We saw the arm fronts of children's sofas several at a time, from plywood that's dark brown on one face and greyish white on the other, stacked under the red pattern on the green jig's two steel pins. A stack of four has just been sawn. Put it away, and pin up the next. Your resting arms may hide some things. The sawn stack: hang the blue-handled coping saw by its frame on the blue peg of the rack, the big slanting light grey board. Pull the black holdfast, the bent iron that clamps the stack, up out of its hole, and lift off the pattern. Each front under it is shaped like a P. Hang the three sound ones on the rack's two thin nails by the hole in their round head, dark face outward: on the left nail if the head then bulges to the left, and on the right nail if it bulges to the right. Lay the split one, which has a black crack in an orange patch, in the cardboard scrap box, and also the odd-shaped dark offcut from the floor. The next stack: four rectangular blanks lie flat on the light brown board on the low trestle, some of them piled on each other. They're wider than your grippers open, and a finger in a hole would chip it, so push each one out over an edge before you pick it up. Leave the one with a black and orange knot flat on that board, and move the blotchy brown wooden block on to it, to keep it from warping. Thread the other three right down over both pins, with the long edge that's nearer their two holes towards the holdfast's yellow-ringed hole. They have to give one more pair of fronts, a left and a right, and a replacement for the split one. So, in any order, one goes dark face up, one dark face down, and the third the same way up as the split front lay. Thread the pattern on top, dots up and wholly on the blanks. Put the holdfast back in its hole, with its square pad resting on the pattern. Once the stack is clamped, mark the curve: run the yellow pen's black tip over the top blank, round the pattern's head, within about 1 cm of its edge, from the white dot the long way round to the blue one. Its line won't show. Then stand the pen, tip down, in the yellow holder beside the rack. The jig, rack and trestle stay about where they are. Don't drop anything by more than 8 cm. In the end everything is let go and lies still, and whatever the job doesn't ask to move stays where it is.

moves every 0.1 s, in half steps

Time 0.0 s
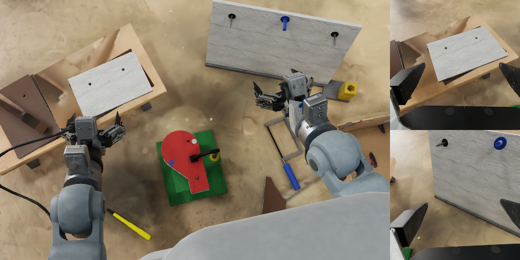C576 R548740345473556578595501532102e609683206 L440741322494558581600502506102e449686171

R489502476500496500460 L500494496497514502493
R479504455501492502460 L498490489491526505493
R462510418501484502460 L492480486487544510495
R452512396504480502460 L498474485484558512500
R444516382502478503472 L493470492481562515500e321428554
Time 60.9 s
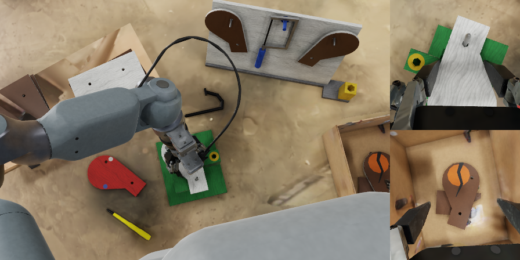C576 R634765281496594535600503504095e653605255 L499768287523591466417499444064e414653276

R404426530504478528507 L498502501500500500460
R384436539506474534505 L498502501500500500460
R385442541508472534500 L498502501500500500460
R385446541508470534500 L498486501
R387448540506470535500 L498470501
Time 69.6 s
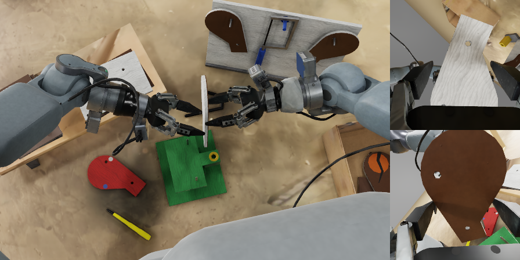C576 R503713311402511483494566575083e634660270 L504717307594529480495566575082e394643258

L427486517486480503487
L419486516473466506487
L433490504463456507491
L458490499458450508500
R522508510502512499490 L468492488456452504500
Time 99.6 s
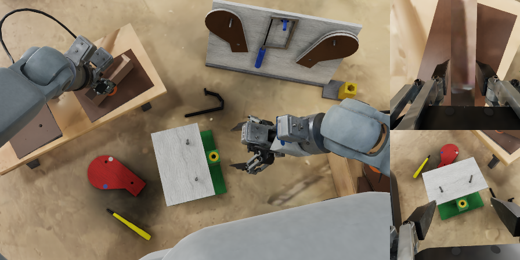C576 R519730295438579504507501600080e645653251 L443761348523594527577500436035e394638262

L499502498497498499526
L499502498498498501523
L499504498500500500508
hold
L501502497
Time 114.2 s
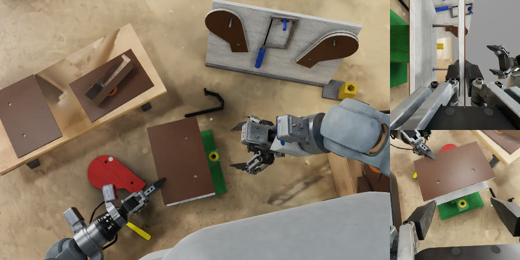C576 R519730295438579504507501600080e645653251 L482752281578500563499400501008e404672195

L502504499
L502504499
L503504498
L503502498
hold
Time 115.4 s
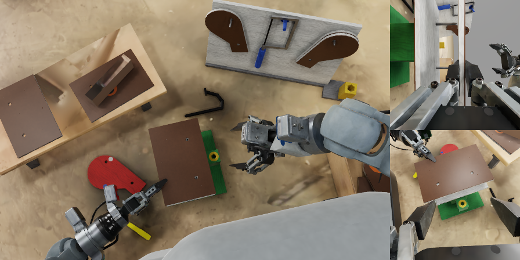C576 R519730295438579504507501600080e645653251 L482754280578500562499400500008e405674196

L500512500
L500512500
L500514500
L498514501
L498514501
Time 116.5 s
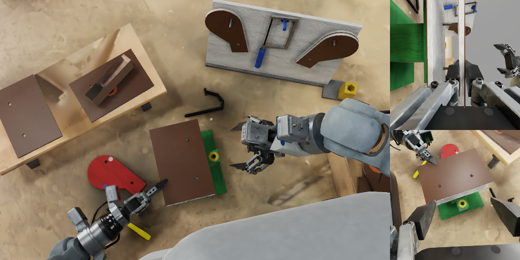C576 R519730295438579504507501600080e645653251 L482758280578499562499400500008e408677198

L499530498
L497530499
L497520499
L497510499
L500502500500502500514
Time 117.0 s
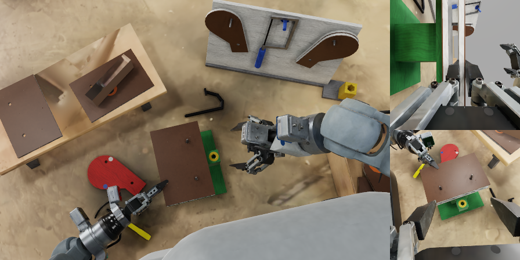C576 R519730295438579504507501600080e645653251 L482763280578499562499400500009e411680200

L500502500500502500508
L500502500498500501506
hold
hold
hold
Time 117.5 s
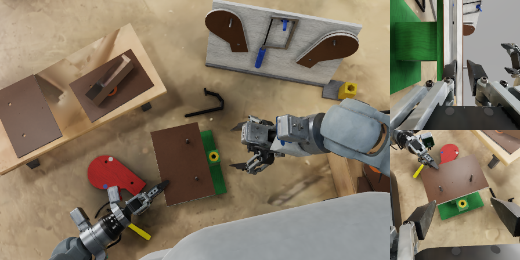C576 R519730295438579504507501600080e645653251 L483763280579500562499400501016e411680200

L480500489
L465500476
L445494460
L438484452
L416484486483510523540
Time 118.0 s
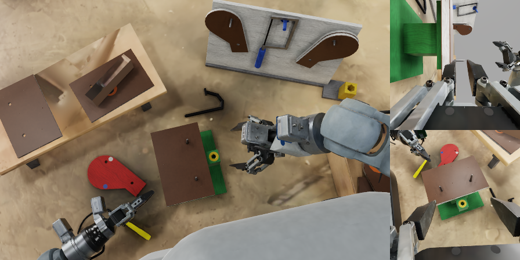C576 R519730295438579504507501600080e645653251 L473761273579500562499400501016e407676197

L404486521469518543540
L390468554470518552540e403364500
L409470562471518554524e432382507
L413466573479502556512
L409462587490488559500
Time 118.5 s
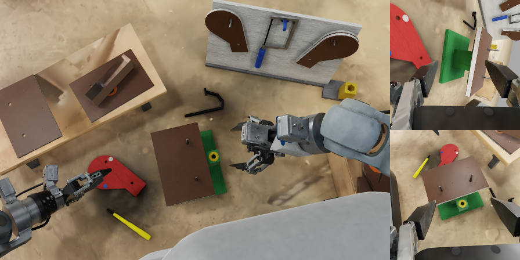C576 R519730295438579504507501600080e645653251 L441759287566559547551419529069e385643198

L426460584501476555500
L435460588510468554500
L434462577509470555500
L426456577509476555500
L411452574504488555500
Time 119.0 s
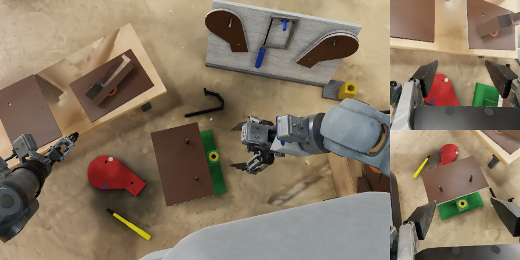C576 R519730295438579504507501600080e645653251 L418750307514578560578453542069e382632198

L404452566497496555500
L393450559490506552500
L391452551485514550500
L401460541487512542500e505526513
L428470532489508529500e506528510
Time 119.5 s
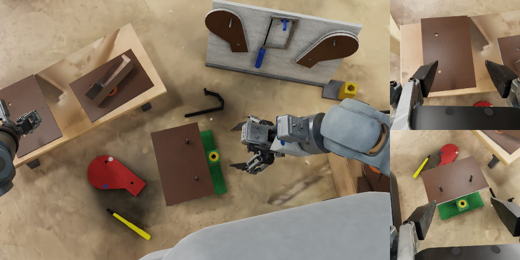C576 R519730295438579504507501600080e645653251 L393740318484584552593495537069e382636202

L464488514495502515500
L486494508
hold
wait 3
L488512519497498499500
L477524541496496498500
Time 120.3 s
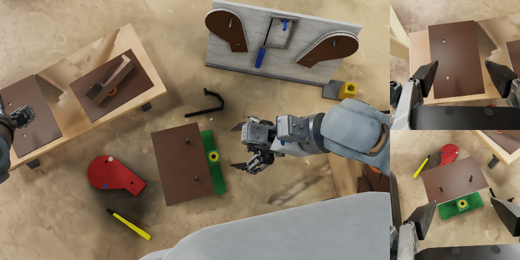C576 R519730295438579504507501600080e645653251 L390740321481584550593499537069e383640204

L462534570496492498500
L453542587494490497500
L450548593494490497500
L444550592495490499500
L445560585494490497500e529532608
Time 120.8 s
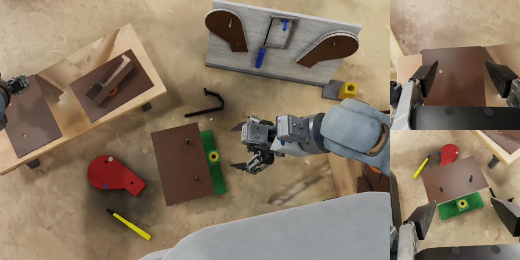C576 R519730295438579504507501600080e645653251 L380753344480587544590498543069e391660224

L447566581494490497500e532518616
L455566551494492501500
L473568522496494500500
L488552495
L497528483
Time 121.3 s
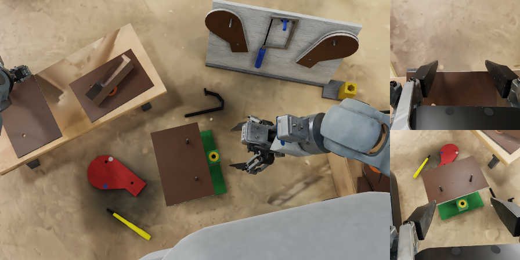C576 R519730295438579504507501600080e645653251 L375767353479589541588499547069e397664239

L509510472e482482485
L517502465e474476475
L526500464498512501500
L538502469498520501500
L540504473498528501500
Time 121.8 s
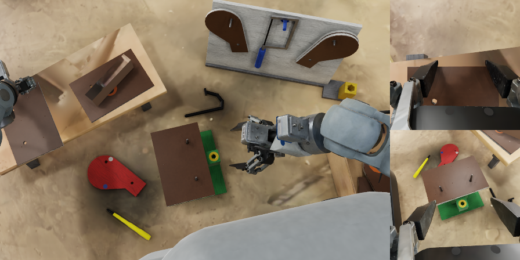C576 R519730295438579504507501600080e645653251 L379767347482589543592500539069e393660234

L543506475499534498500
L540506473497536499500e476462486
L535506468497536499500e476460491
L533504469498536501500
L530502469498536501500
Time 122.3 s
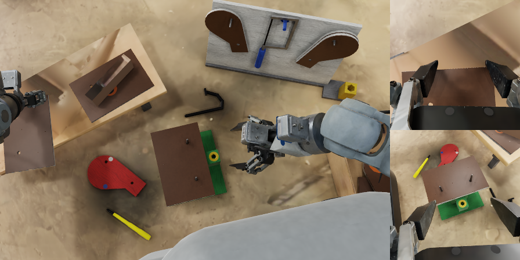C576 R519730295438579504507501600080e645653251 L389768341497589546600500508069e388652230

L531502466497536499500
L528504465497534499500
L525502463498534501500
L524502461498534501500
L520502459497534499500
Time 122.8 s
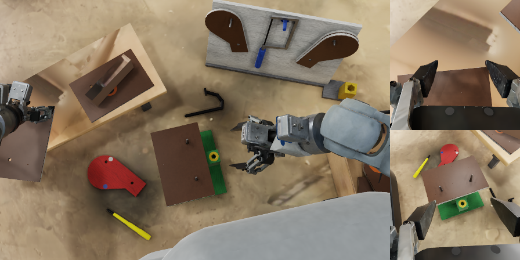C576 R519730295438579504507501600080e645653251 L396768333512589544597499476069e385647227

L517502461499534498500
L511502464500532500500
L506500467499528503500
L501502478498514501500
L498502489
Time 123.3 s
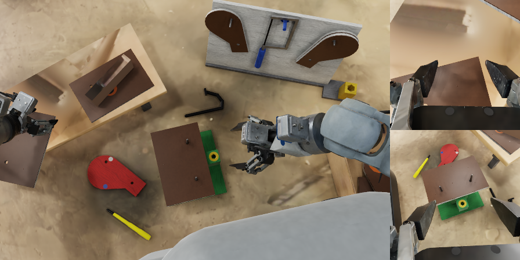C576 R519730295438579504507501600080e645653251 L399768327521589541589500455069e383643226

L499502494
L499502494
L499502494
L499502494
L500502496
L498502497
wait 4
L500478500501498497500
L498454501502496492500
L497446499512488468464
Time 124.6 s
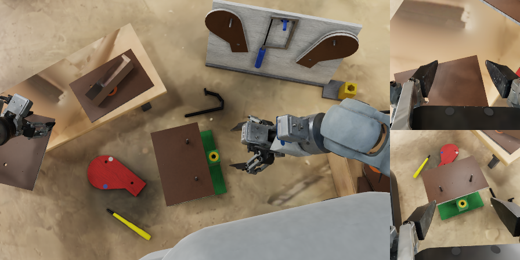C576 R519730295438579504507501600080e645653251 L399763324527587542590493457065e382642223

L495448499520478450464
L471474477518472446474
L470484476518470443492
L470490471519470445500
L470490469519470445500
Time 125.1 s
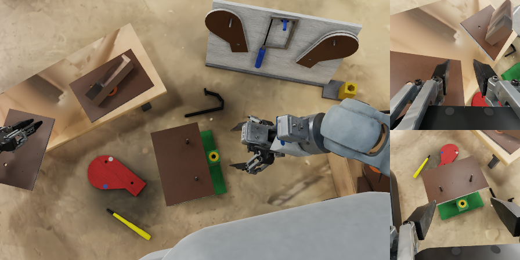C576 R519730295438579504507501600080e645653251 L397755318553555564583450474034e384645216

L469488462520466447500
L468486456521462451500
L469482437522456458500
L469474430522450462500e521524416
L478476413518446467500e516504403
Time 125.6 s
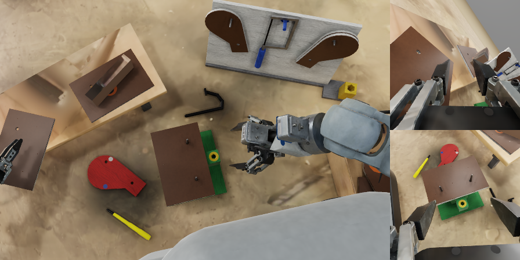C576 R519730295438579504507501600080e645653251 L388750303537520591563423491034e389655204

L483470413518442467500
L496490408510444465500
L501508409503446461500
L512534412496450456500
L518554416489452453500
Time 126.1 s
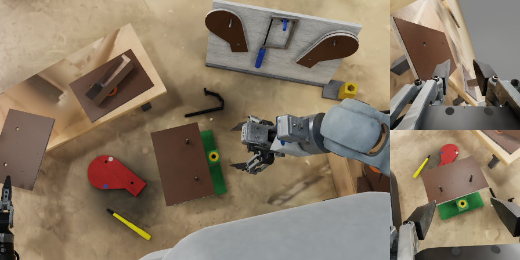C576 R519730295438579504507501600080e645653251 L384751281496511599537408512034e394655187

L517550437489464460500e535512441
L517538458492476470500e535512445
L498512485499484487500
L497500502501494497500
L496494509
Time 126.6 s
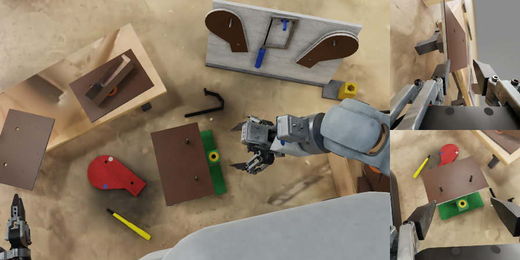C576 R519730295438579504507501600080e645653251 L387760270480521596512404524034e399656178

L497494506
L497494506
L495494507
L497496506
L498498504
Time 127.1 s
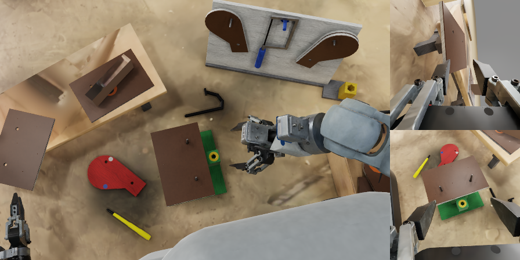C576 R519730295438579504507501600080e645653251 L387759271480521596512404524034e400658178

hold
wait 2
L498514504514500492500
L497530506527498487500
L491550508530496485500
L485554513533498486500e609634566
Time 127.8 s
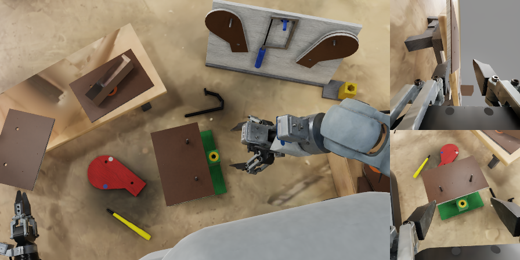C576 R519730295438579504507501600080e645653251 L388763273480506598502400506034e410671181

L477536525519498494500e576590556
L468520528503494501500
L474502531
L492500534
L499502519500500500466
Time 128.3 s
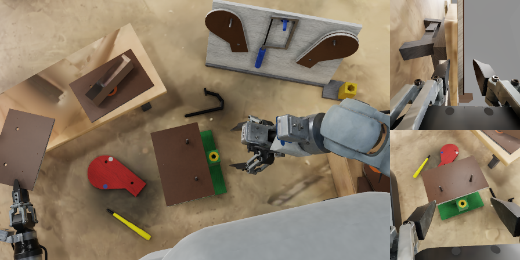C576 R519730295438579504507501600080e645653251 L383768282479498598499400497028e419683191

L501502506500500500466
L503502498500500500477
L502502496500500500492
L502502499500500500492
L502500499500500500492
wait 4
R504490500488502507460 L502476496
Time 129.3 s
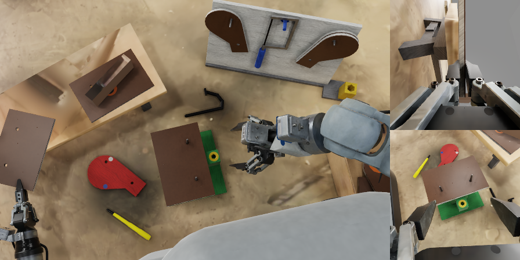C576 R519730295438579504507501600080e645653251 L384768282479498598499400497008e419684191

R510482501478504515460 L504452491500502500492
R522476510471508519465 L520426491502510503492
R526472508463508524484 L542412497503518505492
R529472514461510525494e513470506 L575412506504534511492e462438457
R532474516461510525500e508476507 L599418512507548517492e465448476
